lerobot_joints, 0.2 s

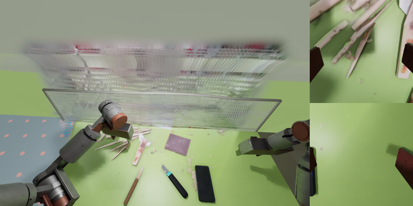R joints 113 -70 -81 -116 23 125 3, 382 -426 164, 25 1 -97, -1 -100 -2, 84. L joints -113 -96 135 -95 -7 110 -34, 496 191 101, 12 0 -99, -23 -97 -2, 84. Torso joints 84. Base. Camera 61 -1 814, 71 1 -71, 1 -100 -1
{"right_j1.pos": 113.1, "right_j2.pos": -69.9, "right_j3.pos": -81.1, "right_j4.pos": -115.6, "right_j5.pos": 23.5, "right_j6.pos": 125.5, "right_j7.pos": 2.5, "right_grip.pos": 100, "left_j1.pos": -112.6, "left_j2.pos": -96.4, "left_j3.pos": 135.5, "left_j4.pos": -94.7, "left_j5.pos": -7.2, "left_j6.pos": 109.8, "left_j7.pos": -34.3, "left_grip.pos": 100, "t1.pos": 84.0, "forward.pos": 0.0, "left.pos": 0.0, "turn_left.pos": 0.0}

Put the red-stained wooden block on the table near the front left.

{"right_j1.pos": 113.1, "right_j2.pos": -69.9, "right_j3.pos": -81.1, "right_j4.pos": -115.6, "right_j5.pos": 23.5, "right_j6.pos": 125.5, "right_j7.pos": 2.5, "right_grip.pos": 100, "left_j1.pos": -111.8, "left_j2.pos": -98.9, "left_j3.pos": 143.7, "left_j4.pos": -91.4, "left_j5.pos": -6.3, "left_j6.pos": 103.3, "left_j7.pos": -37.7, "left_grip.pos": 100, "t1.pos": 84.0, "forward.pos": 0.0, "left.pos": 0.0, "turn_left.pos": 0.0}
